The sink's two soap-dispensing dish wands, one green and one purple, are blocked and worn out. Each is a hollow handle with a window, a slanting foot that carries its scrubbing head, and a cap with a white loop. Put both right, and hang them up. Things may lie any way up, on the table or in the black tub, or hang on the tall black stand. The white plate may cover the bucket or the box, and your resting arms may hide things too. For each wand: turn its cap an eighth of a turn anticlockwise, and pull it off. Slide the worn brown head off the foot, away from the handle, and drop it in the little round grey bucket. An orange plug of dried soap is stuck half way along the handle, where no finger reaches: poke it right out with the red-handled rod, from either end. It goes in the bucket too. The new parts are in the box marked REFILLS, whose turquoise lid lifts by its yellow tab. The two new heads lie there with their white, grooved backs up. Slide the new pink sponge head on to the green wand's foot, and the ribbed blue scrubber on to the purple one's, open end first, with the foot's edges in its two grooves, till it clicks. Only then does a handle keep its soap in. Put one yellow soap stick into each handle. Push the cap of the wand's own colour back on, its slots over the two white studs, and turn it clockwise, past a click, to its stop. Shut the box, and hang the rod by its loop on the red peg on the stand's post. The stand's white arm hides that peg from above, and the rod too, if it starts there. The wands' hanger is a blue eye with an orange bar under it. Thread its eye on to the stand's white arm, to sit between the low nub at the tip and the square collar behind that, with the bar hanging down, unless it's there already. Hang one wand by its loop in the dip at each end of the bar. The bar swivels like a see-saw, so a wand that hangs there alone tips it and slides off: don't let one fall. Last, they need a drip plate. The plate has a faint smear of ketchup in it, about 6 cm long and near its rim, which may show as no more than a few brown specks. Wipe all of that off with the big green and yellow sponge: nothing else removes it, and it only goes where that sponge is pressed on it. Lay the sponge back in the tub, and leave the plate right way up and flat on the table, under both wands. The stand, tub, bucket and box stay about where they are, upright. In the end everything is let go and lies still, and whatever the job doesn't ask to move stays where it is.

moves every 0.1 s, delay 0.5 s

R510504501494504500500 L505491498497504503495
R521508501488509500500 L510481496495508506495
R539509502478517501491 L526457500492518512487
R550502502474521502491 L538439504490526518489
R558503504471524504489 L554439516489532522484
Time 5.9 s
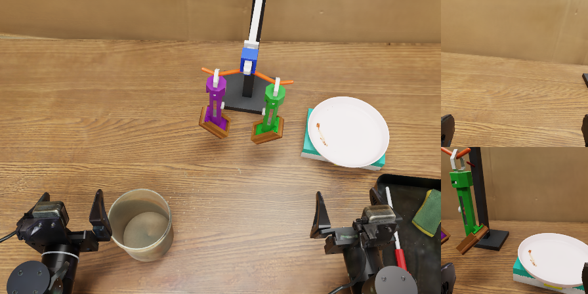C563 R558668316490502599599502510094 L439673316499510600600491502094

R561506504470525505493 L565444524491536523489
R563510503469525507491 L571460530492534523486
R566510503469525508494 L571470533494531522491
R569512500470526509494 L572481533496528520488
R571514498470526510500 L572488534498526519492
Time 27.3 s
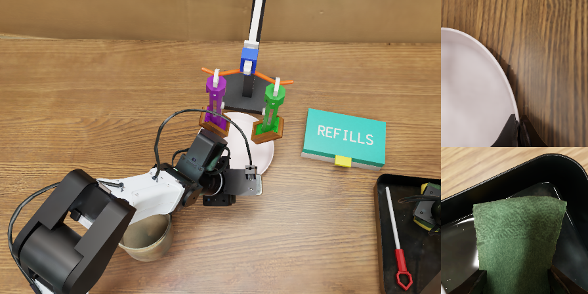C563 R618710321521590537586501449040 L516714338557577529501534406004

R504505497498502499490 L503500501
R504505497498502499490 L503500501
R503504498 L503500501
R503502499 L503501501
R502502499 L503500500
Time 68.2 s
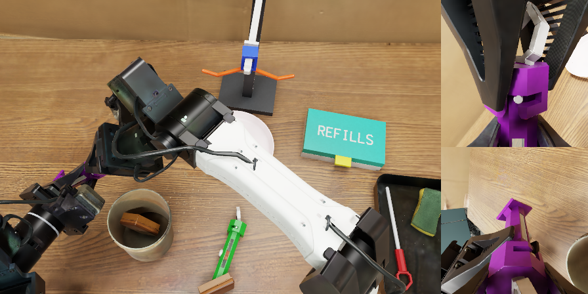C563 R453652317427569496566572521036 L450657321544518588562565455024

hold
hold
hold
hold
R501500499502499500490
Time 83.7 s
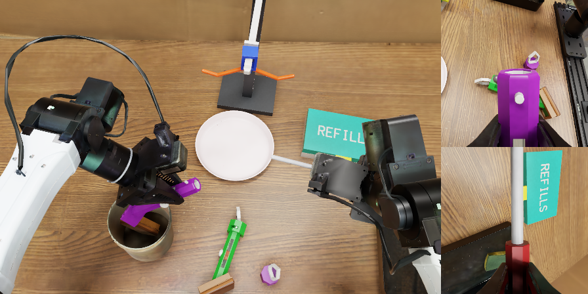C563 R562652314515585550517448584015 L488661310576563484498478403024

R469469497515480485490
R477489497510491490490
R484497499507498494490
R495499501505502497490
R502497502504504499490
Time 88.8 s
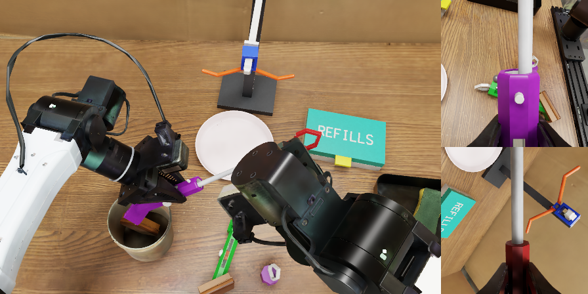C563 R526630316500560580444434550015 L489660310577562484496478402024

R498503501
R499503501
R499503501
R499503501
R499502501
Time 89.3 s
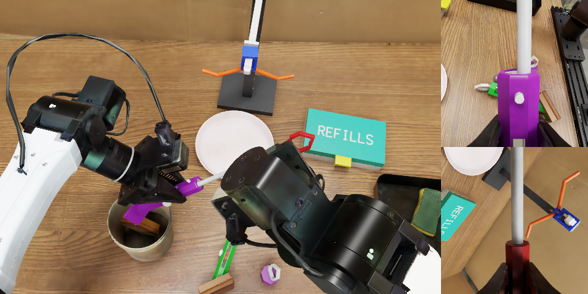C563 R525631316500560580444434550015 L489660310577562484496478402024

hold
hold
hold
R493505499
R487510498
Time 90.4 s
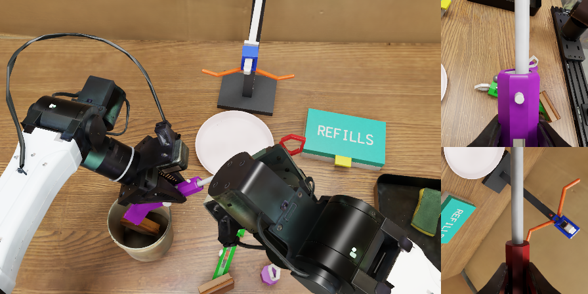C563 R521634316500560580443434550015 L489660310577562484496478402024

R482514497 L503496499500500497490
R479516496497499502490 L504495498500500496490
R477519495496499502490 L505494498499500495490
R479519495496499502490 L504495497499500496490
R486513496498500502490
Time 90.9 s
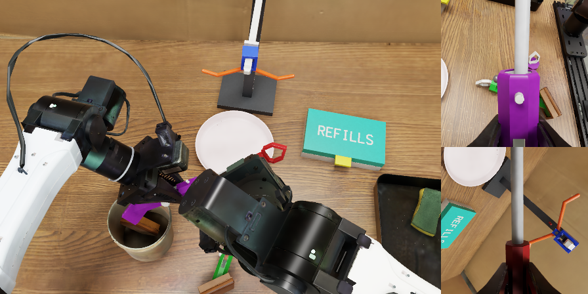C563 R516638315502559581443434549015 L488661311575564484497479402024

R493507497 L498503499
R494505498 L497504500
R494505499 L497504500
R493505499 L497504500
R493506499 L497503500
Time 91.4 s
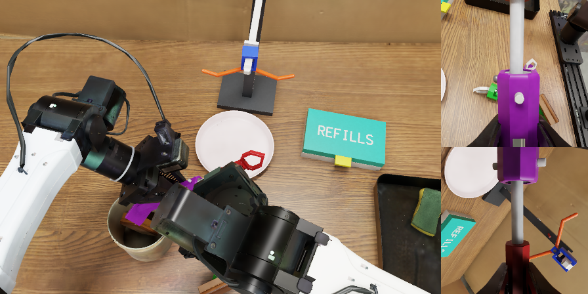C563 R509644315501559580443435549015 L490659310578560483496477403024

R494506499 L498503499
R496504500 L498503500
R498502500 L499502499
hold
hold
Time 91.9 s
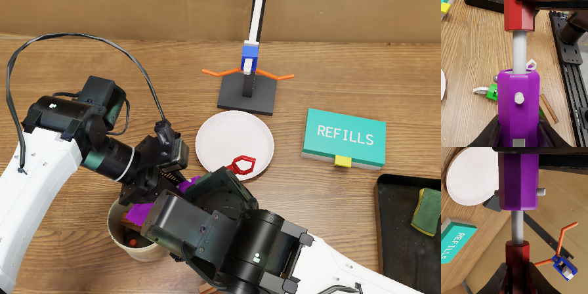C563 R505646314501560580443434550015 L490659310578560483496477403024

hold
hold
R509494503
R518487505
R528479506
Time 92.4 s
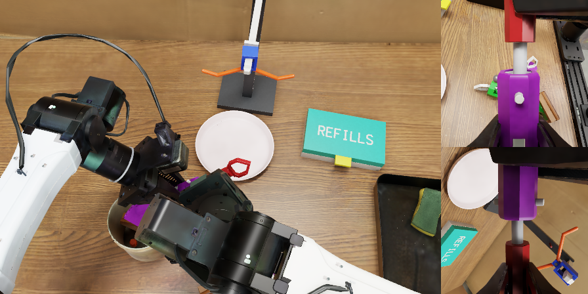C563 R504647314500560580444434550015 L489660310577562484497478403024

R537472506
R541468505
R540468505
R538467505
R538465506
R539464505
R540464504
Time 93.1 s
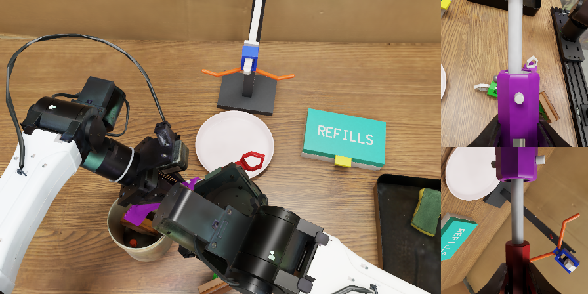C563 R511643315501560580444434550015 L489660310577562484497478402024

R544461504
R547457504
R545484502494499499490
R537513497486500499490
R528547492477501501490
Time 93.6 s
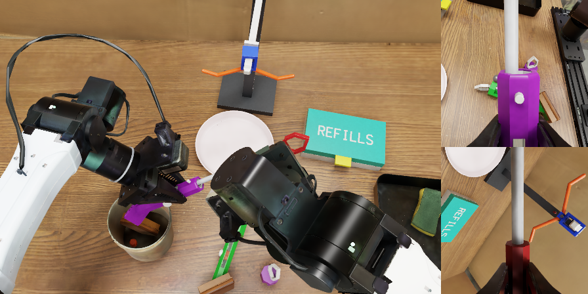C563 R525633318502561579445434552015 L489660310577562484497478402024

R522567489473503504490
R521579484471505507490
R522577480472507510490
R522574476474508514490
R521570474477510517490
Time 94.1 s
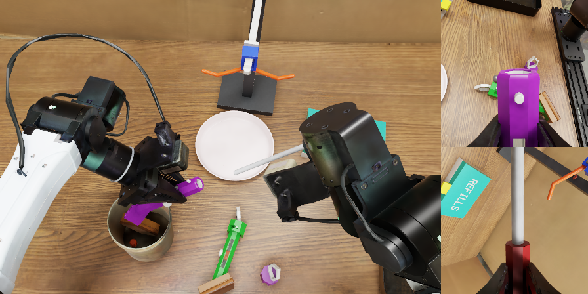C563 R545628320509567574448440561015 L489660310577562484497479402024

R518569471478511520490
R515569469478512522490
R511568467479513525490
R507569466479515528490
R500566469482515529490
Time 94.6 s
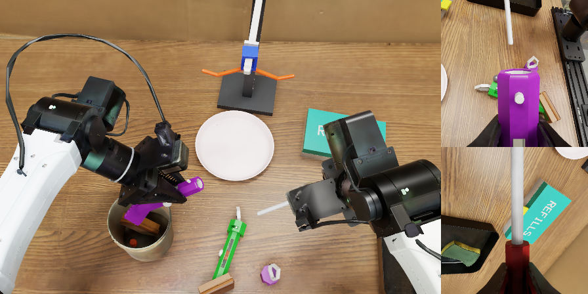C563 R558661314515590540464467587015 L489660310577562484497479402024

R494562472484515528490
R489547483492509522490
R487536492497504515490
R488524498501500511490
R490518498500500508490
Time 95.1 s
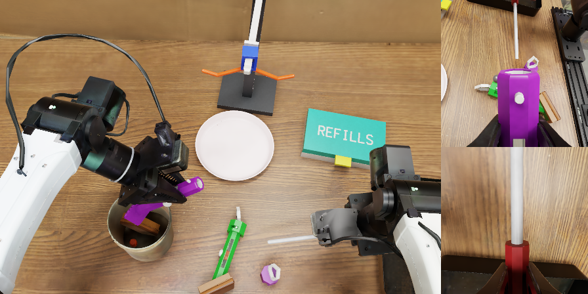C563 R569692300498600509495491599015 L489660310577562484497479402024

R492513498500500507490
R493512499501500507490
R493507499501500507490
R494503498500500506490
R496501497500500504490
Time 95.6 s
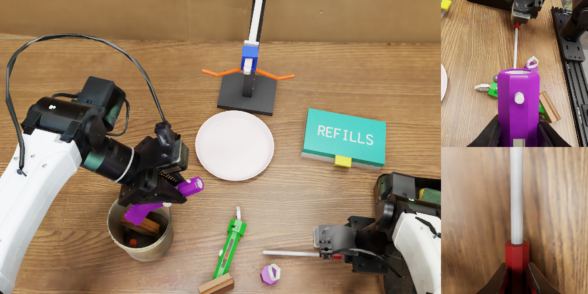C563 R568711295482598500507501600015 L489660310577562484497479402024

R496500498500500504490
R496500498500500504525
R496500498500500504525
R496500498500500504519
R496499499501500503500
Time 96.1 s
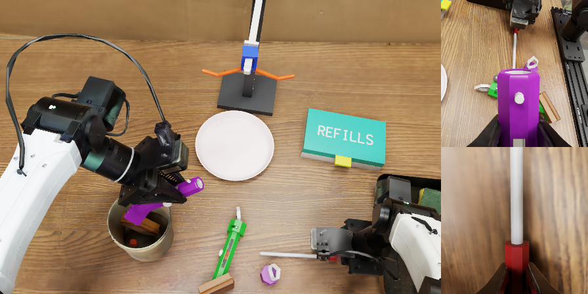C563 R567715295480598500507501600015 L489660310577561484497478402024

R497499500
hold
hold
hold
hold
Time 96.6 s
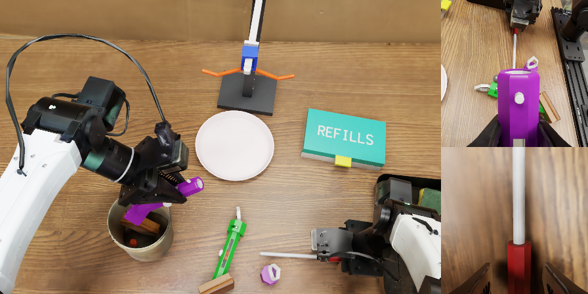C563 R567715294478598500507502600039 L489660310577561484497478402024

hold
R503489500
R506479500
R510464506502503498500
R514453517506507496500
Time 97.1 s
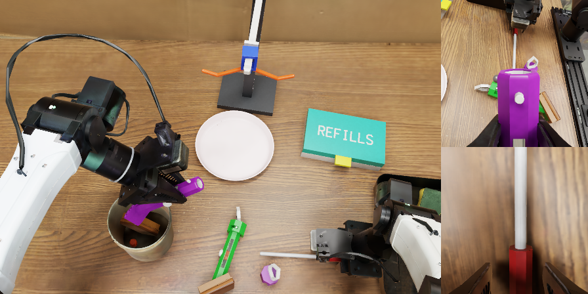C563 R566715294476597500507501600039 L489660310577561484497478402024

R513464529510520492505
R511479536512533489505
R508490537512544490506
R506492537513550493500
R505493532513553499506
R505495528514554503505
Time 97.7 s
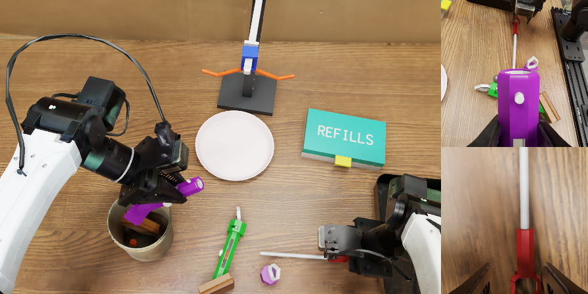C563 R568706294477597501512502599041 L489660310577561484497478402024

R505493528516553507506
R504492528518552511500
R503490527520551515506
R502489526521549518500
R502488524521547522500
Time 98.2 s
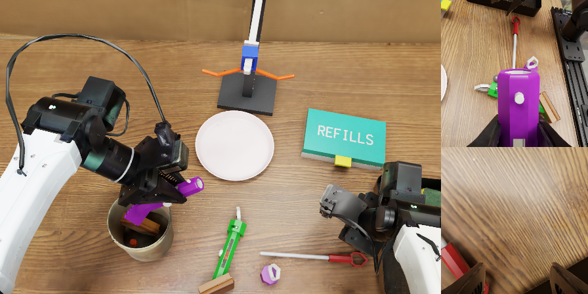C563 R570701310494595531557478579050 L489660310577561484497478402024

R502488523522545525500
R503496526520539525500
R504504529518533524500
R505516525509522516500
R504525517501514509500
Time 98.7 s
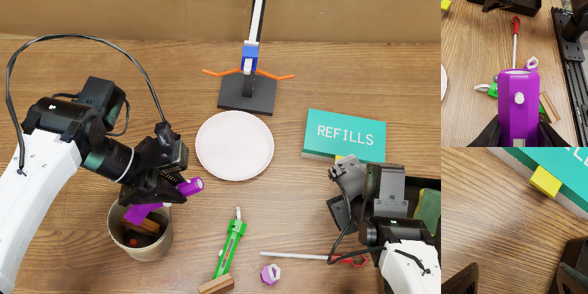C563 R570698324506582557593474527059 L489660310577561484497478402024

R503517509499508504500
R502508504499505501500
R502501503501504500500
R502500503501503500500
R502501502500503499500
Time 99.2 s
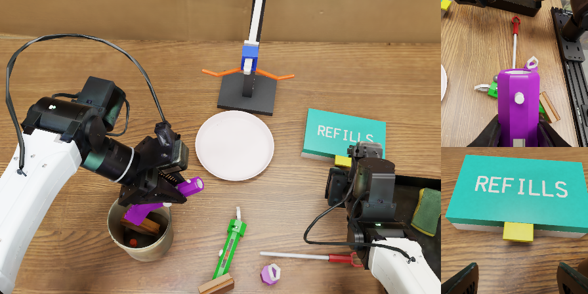C563 R571697337512566574599499485059 L489660310577561484497478402024

R502501501500503499500
R501500501
R500499502
hold
hold
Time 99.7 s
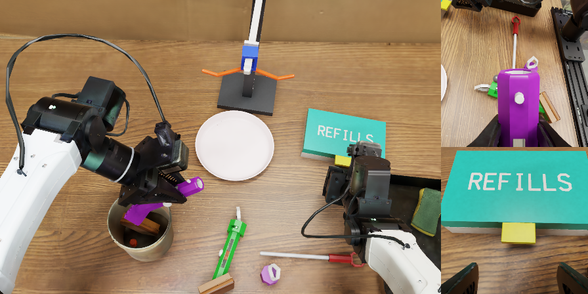C563 R572700339513567573598501482059 L489660310577561484497478402024

R499498501
R499498501
hold
hold
R499503505
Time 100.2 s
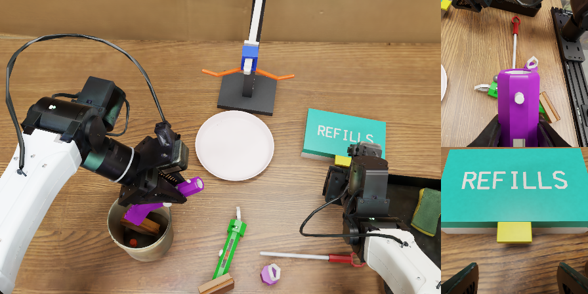C563 R572701339515568572598500479059 L489660310577561484497478402024

R499507510
R499512512
R499513513
R501509515
R503506516
R504503516
R504502514
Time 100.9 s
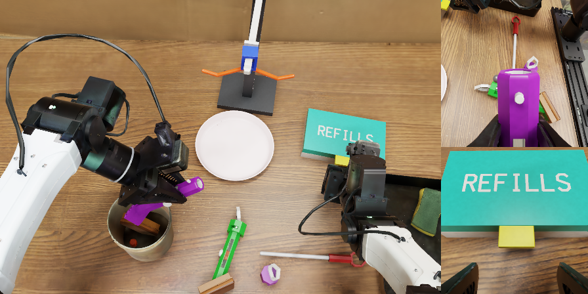C563 R572702340515567573598500479059 L489660310577561484497478402024

R504500511
R504500510502500499495
R503500511502500499495
R504500511501500499495
R505501511501500499495
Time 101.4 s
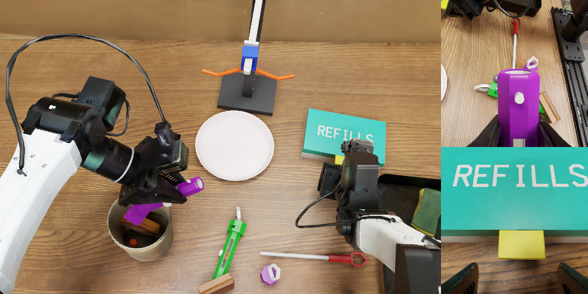C563 R572708344515568572598500480059 L489660310577561484497478402024

R505500512
R504500510
R504498507
R504496507
R504495507
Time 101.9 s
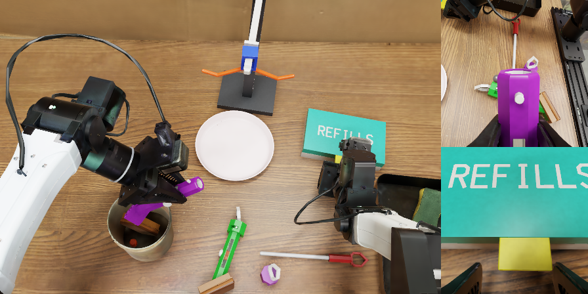C563 R572710347515568572598500480052 L489660310577561484497478402024

R504495506
R504496506
R504497504
R504498502500500500495
R502499501500500500495
R500500501500500500495
